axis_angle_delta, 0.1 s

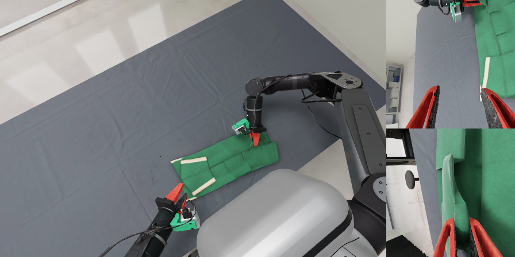R 273 -280 59, -65 36 -67, 65 -19 -74, 11. L 270 72 259, 38 -77 -50, -64 17 -75, 39. Camera 218 67 926, 27 -19 -94, -58 -82 0

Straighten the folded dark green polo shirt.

right position: -0.2 0.2 0.0; rotation: 0.06 0.99 0.08 0.4; gripper: 3.6
left position: -0.1 1.1 0.9; rotation: -0.61 0.55 -0.57 0.3; gripper: 4.0
